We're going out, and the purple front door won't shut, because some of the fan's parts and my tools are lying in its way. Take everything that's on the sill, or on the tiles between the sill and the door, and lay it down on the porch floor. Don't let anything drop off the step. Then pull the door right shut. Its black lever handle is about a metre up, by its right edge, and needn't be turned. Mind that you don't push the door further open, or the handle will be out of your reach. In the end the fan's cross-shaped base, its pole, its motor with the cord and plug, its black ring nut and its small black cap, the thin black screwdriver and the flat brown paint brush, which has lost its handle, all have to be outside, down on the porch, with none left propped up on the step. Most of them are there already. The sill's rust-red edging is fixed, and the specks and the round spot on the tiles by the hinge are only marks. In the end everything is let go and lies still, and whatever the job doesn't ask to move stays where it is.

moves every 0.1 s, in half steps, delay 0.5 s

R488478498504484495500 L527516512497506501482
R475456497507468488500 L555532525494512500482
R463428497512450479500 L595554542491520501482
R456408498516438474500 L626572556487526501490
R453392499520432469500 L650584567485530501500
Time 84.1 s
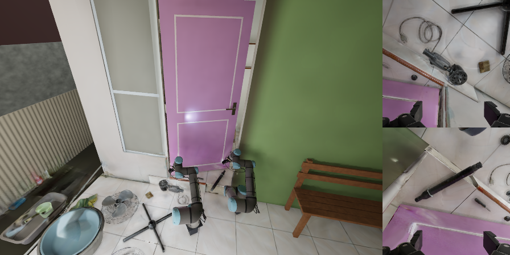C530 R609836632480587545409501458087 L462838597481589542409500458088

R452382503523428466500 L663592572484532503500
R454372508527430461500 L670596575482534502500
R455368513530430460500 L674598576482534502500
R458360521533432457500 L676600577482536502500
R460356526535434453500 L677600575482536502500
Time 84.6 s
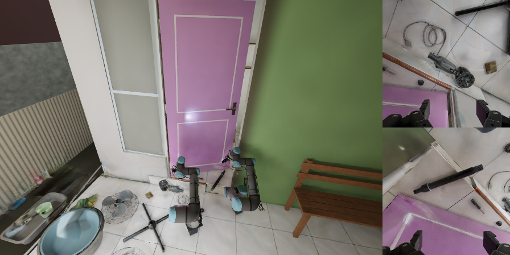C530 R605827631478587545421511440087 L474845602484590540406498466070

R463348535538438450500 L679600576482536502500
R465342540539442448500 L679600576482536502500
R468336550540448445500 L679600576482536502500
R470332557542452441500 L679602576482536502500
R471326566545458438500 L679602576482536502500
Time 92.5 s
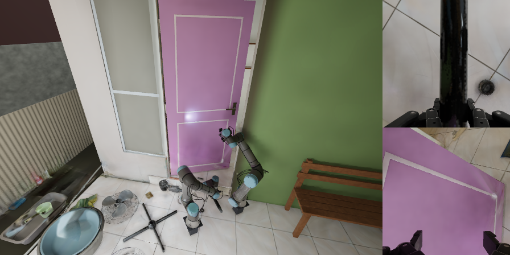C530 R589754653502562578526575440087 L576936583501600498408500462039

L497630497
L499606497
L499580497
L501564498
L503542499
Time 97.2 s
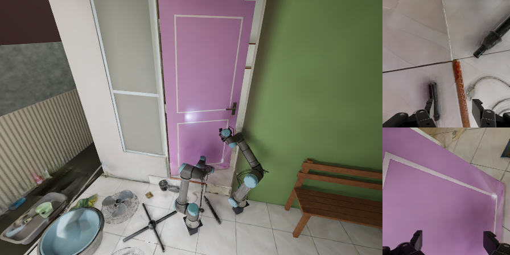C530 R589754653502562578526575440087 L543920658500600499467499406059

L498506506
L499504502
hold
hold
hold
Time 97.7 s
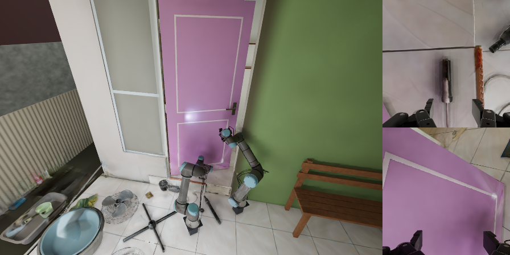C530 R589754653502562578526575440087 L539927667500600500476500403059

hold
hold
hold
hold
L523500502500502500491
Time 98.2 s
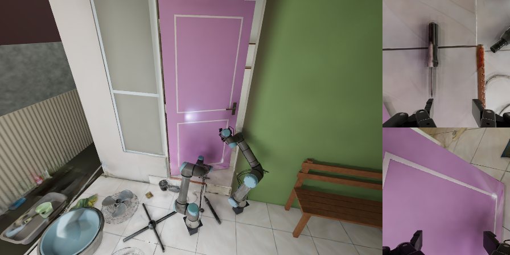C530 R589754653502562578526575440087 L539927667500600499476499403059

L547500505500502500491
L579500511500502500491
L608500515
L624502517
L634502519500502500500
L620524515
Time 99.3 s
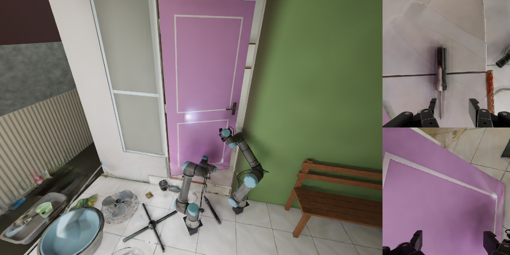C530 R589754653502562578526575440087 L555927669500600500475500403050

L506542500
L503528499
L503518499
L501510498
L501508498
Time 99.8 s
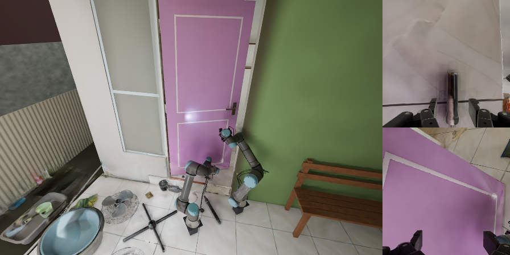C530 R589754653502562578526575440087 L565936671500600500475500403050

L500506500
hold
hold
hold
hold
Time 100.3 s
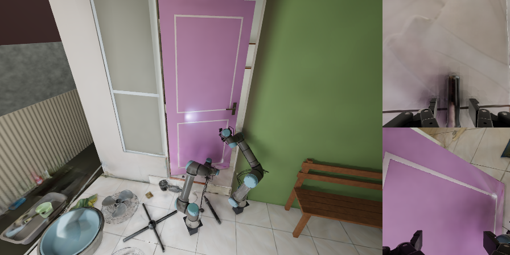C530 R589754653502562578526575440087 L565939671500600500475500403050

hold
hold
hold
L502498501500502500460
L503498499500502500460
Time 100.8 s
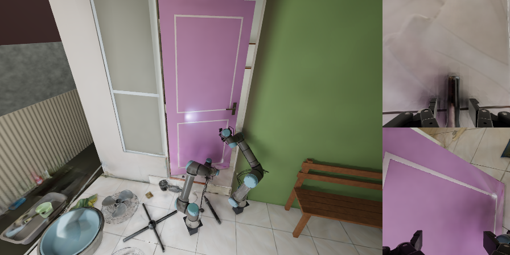C530 R589754653502562578526575440087 L565940671500600499475499403050

L503498499500502500460
hold
L501498498500500500464
L500498500500500500480
L500476500500500500482
L500454500500500500482
L489414494502502501482
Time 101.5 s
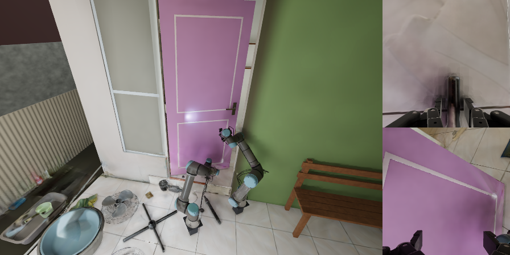C530 R589754653502562578526575440087 L566940671500600499474499403020

L476382489
L432386466502512501490
L389400443500520500490
L349432424500526500490
L323460408500532500490
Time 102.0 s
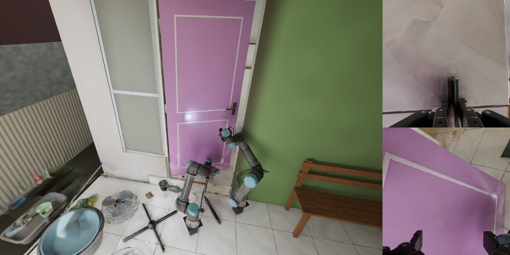C530 R589754653502562578526575440087 L566937670500600499474499404018

L311480401500534500490
L304492396500534500490
L303498394500536500490
L301500393500536500490
L301502393500536500490
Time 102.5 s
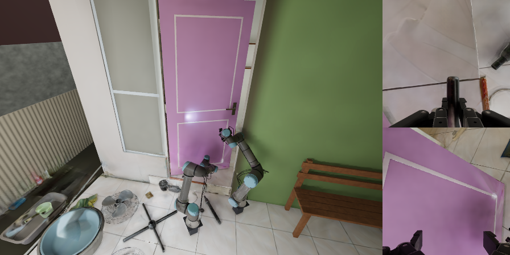C530 R589754653502562578526575440087 L555922665500600500467500406018

L301502393500536500490
L301502393500536500490
L299502392500536500490
L299502392500536500490
L299502392500536500490
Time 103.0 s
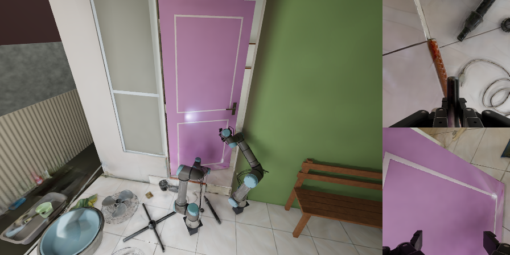C530 R589754653502562578526575440087 L523920648500600500448499414018

L302500391500536500490
L302500391500536500490
L302500391500536500490
L302502391500536500490
L300502390500536500490
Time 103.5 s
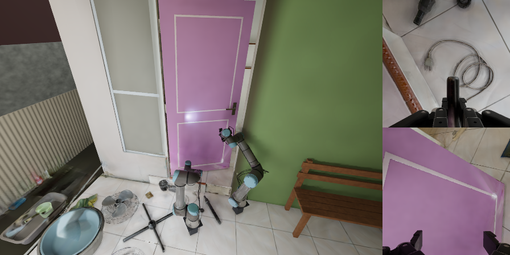C530 R589754653502562578526575440087 L493920632500600500433499426018

L300504390500536500490
L305524392500536500490
L309544396500534500490
L337590411500530500490
L364630425500524500490
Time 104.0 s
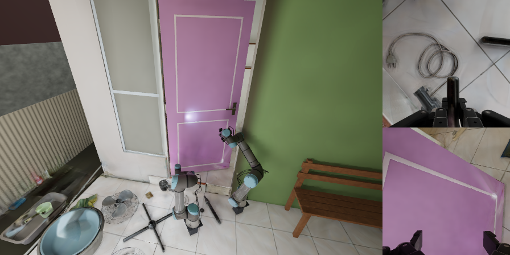C530 R589754653502562578526575440087 L466920618500600499421500439018

L405668447500516500490
L439696462500510500490
L466712477
L484720485
L493710491
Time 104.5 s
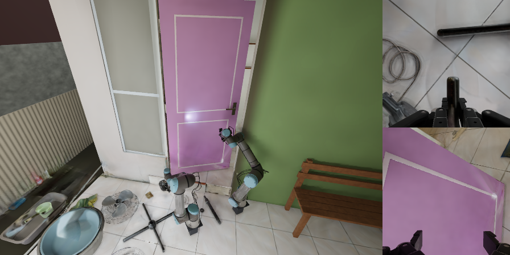C530 R589754653502562578526575440087 L435927602500600500411500455018

L498698493
L500666494
L500638494
L500606494
L500580496
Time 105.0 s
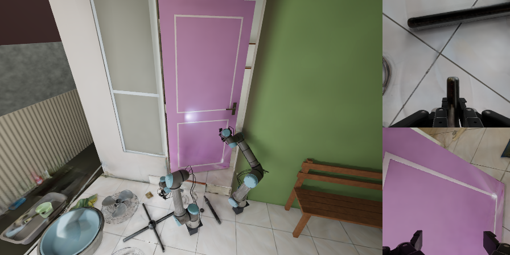C530 R589754653502562578526575440087 L428957598500600500409500459018

L499554497
L499534497
L499518497
L499510497
L499506497
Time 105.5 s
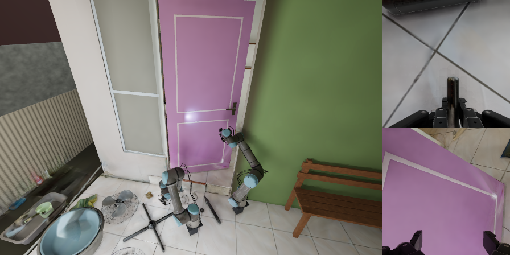C530 R589754653502562578526575440087 L428978598500600500409500459018

L499504497
hold
hold
hold
hold
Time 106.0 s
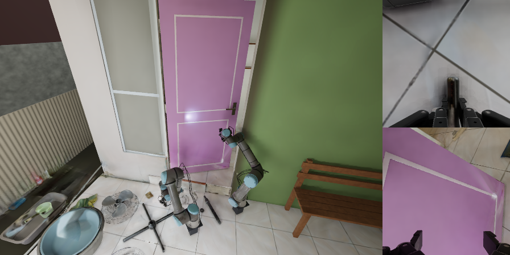C530 R589754653502562578526575440087 L428982598500600500409500459018

L500496500500500500540
L500496500500500500540
L500496500500500500540
L500496500500500500540
L500462500500500500538
L500428500500500500523
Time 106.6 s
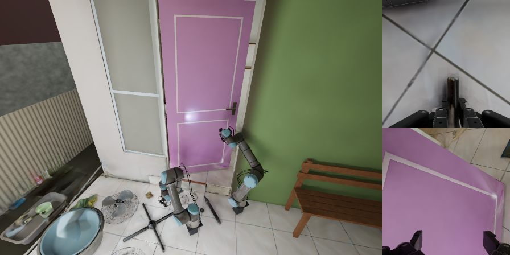C530 R589754653502562578526575440087 L428983597500600500409500459018

L500380500500500500508
L500340500500500500508
L500312500
L501294498
L506286502
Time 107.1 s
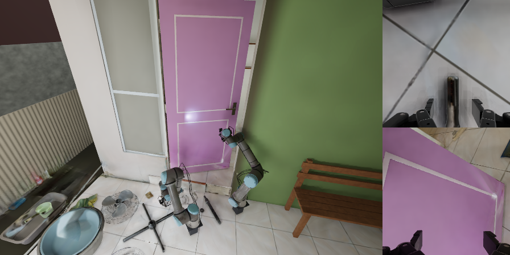C530 R589754653502562578526575440087 L428980597500600500409500459058

L507282509
L527290531
L543298555504500501500
L569332590
L590362619507500503500
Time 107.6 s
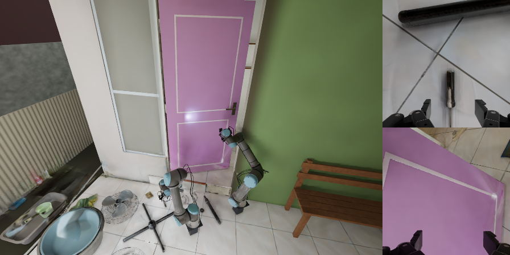C530 R589754653502562578526575440087 L428955598500600500409500459066

L608406644507500503500
L621440661509500504500
L628466670509500504500
L632482676509500504500
L635494679509502504500
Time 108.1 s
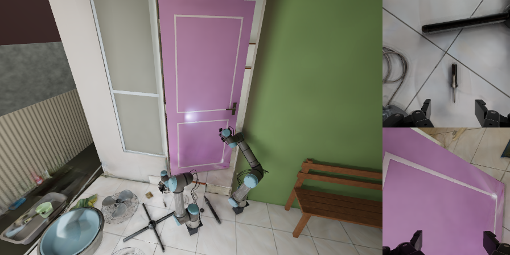C530 R589754653502562578526575440087 L432928604499600500409500459066

L635498681509502504500
L637500682509502504500
L637502682509500504500
L635510679509500504500
L635518679509500504500
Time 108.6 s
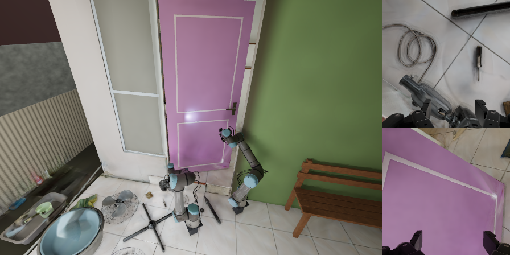C530 R589754653502562578526575440087 L451918629497600505409500459066

L612548649507500503500
L591572620506500502500
L562566579
L537552548
L522532527
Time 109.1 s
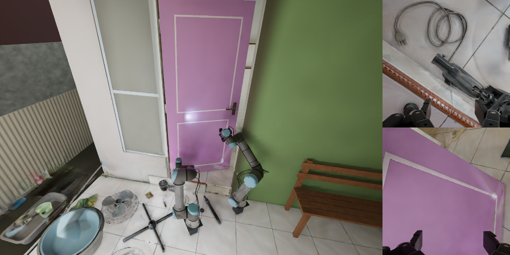C530 R589754653502562578526575440087 L469918654496599510409500459066

L511518515
L506510507
hold
L499498497
L497494497
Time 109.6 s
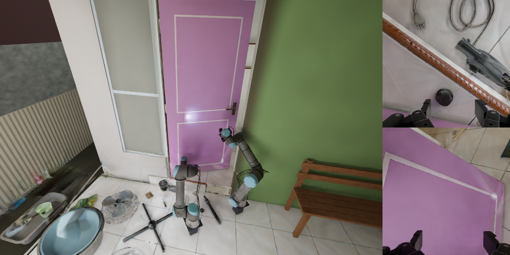C530 R589754653502562578526575440087 L482926670495599512409500459066

L495494496
L495494496
L495494496
L497496497
hold
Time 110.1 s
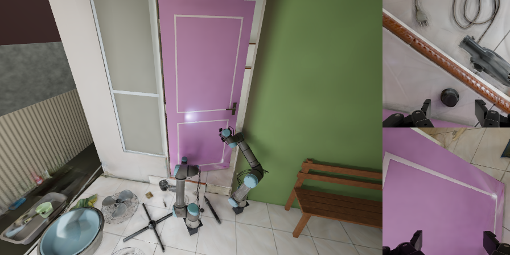C530 R589754653502562578526575440087 L483928672495599513409500459066

hold
hold
hold
hold
L502522511509500505500
L503544520518500509500
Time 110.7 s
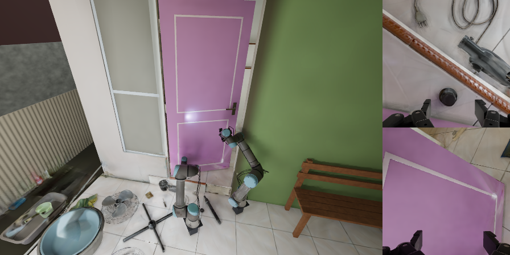C530 R589754653502562578526575440087 L482927671495599512409500459066

L503560527520500510500
L501572526518500509500
L499566521512500507500
L498558516507500505500
L498542510
L500528506
L500516504
L501510503
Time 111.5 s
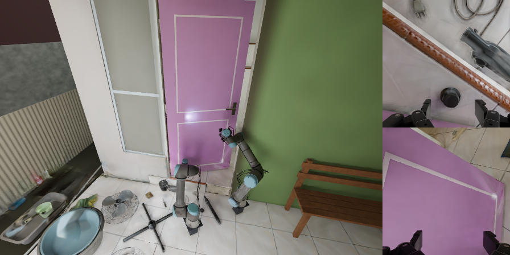C530 R589754653502562578526575440087 L482933674491598520409500459066

L502506501
hold
hold
hold
hold
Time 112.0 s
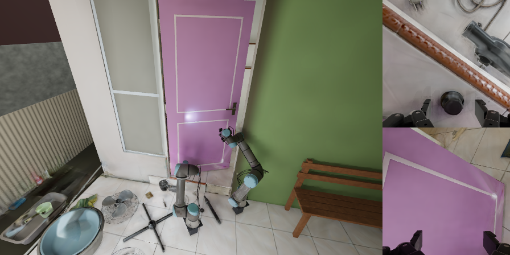C530 R589754653502562578526575440087 L482939675490597522409500459066

hold
L498498499501500498460
L499500497501500498460
L499500497501500498460
hold
L498498499500500500460
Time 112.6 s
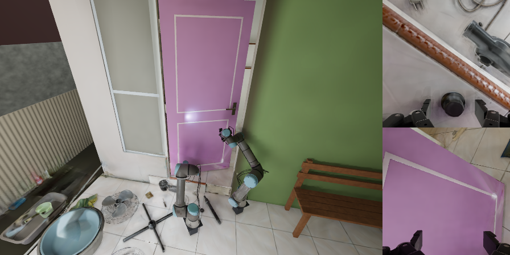C530 R589754653502562578526575440087 L482939676490597522409499459066

L500498500500500500464
L501476496500500500465
L505456491500500500465
L502422477500500500465
L501392464
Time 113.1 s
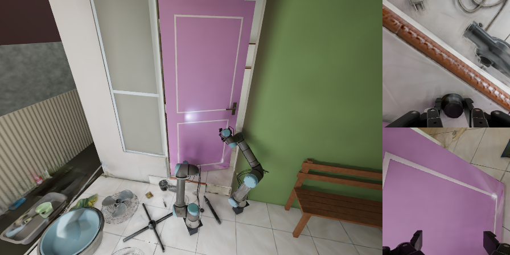C530 R589754653502562578526575440087 L482940675490597522409500459036

L476392429
L449398397
L419428369
L395456349
L381478340
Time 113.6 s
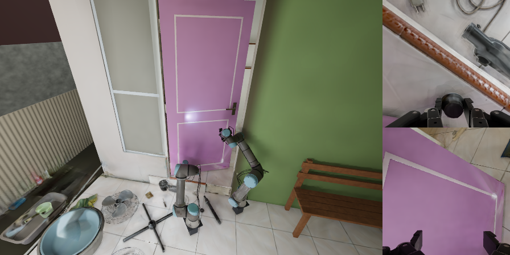C530 R589754653502562578526575440087 L482935674490597522409500459035

L374490335
L372500334
L370508334
L377538340
L382566349
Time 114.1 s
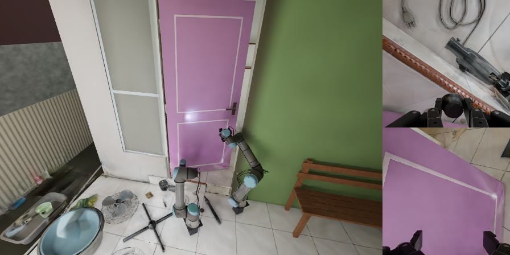C530 R589754653502562578526575440087 L474921659490597522409500459035

L405610377
L427646404
L453678437
L472696462
L487706478
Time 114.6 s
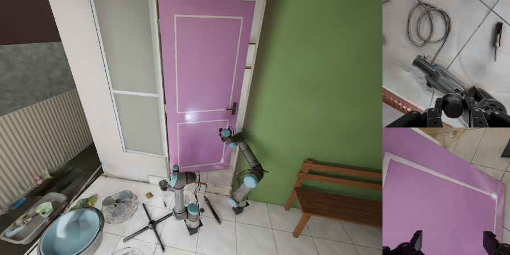C530 R589754653502562578526575440087 L454922634490597522409500459035

L494712487
L499698491
L500684494
L502652494
L501626496
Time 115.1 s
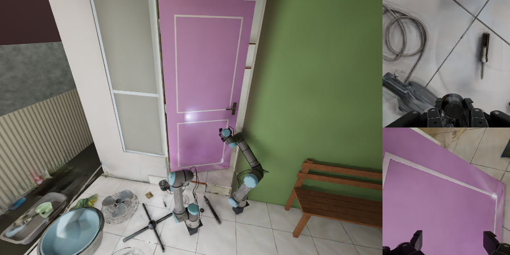C530 R589754653502562578526575440087 L444943621490597522409500459035

L501596498
L501574498
L500550500
L500532500
L500518500
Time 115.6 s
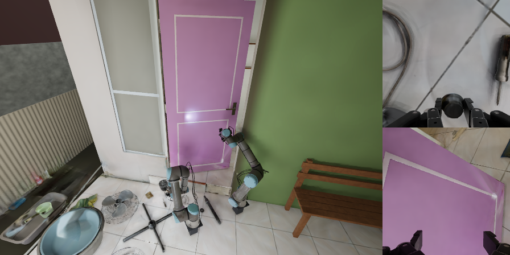C530 R589754653502562578526575440087 L443972620490597522409500459035

L500510500
L500506500
L500504500
hold
hold
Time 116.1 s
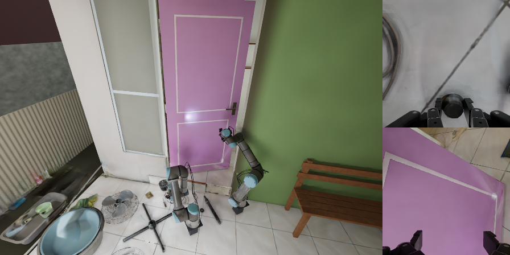C530 R589754653502562578526575440087 L443982620490597522409500459035

hold
hold
hold
R498476512507500494462 L500498500500500500540
R493452523512498485462 L500496500500500500540
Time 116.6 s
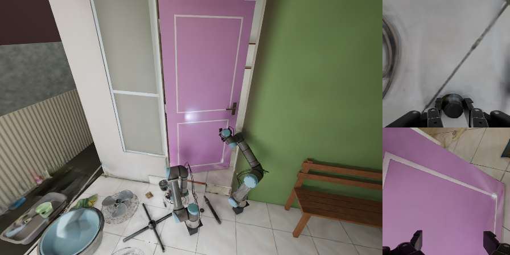C530 R589754653502562578526575440087 L443983620490597522409500459035

R492408544521500474462 L502496501500500500540
R490374560528500466490 L501496503500500500540
R496346580533506463471 L502460501500500500540
R501330592536510462485 L502424501500500500529
R512322603537514469500 L500374500500500500514
R520320610537518476500 L500336500500500500512
R526322617542522486500 L501332498500500500506
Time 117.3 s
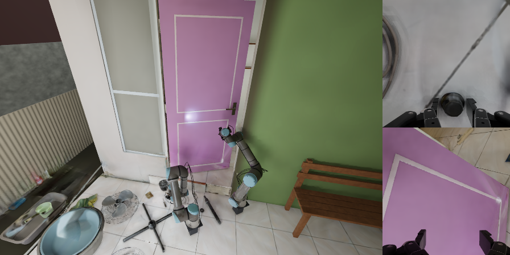C530 R589749656505558581530576443072 L443983620490597522409500459051

R531322621545524494500 L501340498
R526336612548524503500 L501384496
R519346603550524508500 L501426496
R508374580548522514500 L501460498
R500398562545518517500 L501480498
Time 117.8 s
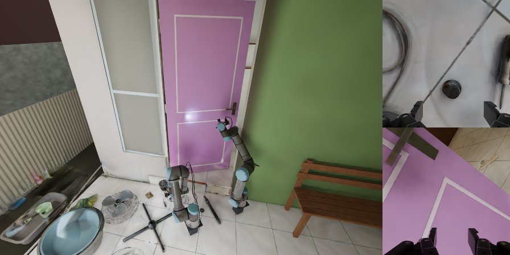C530 R589724670518541589541579455049 L443970620490597522409500459087

R492426544542514518500 L501492498
R486446531537512520500 L500496500
R483464521535510522500
R479476516534508523500
R479488511532506523500
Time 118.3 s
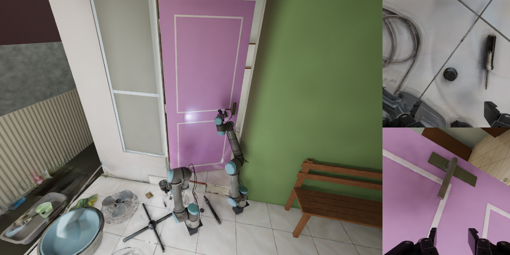C530 R592698687529516594535590473049 L443953620490597522409500459088

R478496507531506525500
R479508505532502527500
R478516502536500529500
R482528502543494533500
R485540501549488535500
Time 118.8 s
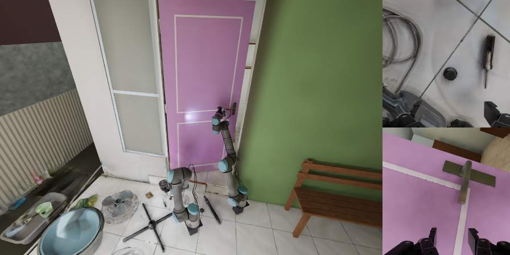C530 R589691692533501594524597490049 L443952620490597522409500459088

R494544498556482534500
R505548493561476530500
R520544480567472521500
R532540467572468512500
R529530468557476507500
